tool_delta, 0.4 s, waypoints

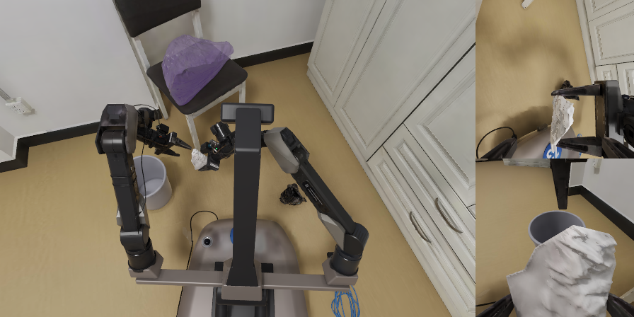R -144 933 508, -70 71 3, 4 0 100, 73. L -212 867 515, 71 71 -1, 71 -71 -2, 75. Camera 1347, 0 87 49, 100 0 0

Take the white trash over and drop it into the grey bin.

R500500500500500500460 L497504560500499502501
